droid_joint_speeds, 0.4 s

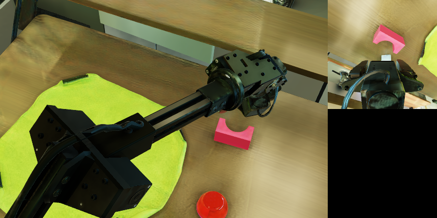R joints -24 49 -32 18 61 111, 478 -160 68, 31 19 -93, -59 81 -3, 55. Camera 38 -224 640, 53 24 -81, 41 -91 0

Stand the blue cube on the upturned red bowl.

[0.04, 0.20, -0.28, 0.01, 0.17, -0.08, 0.00]
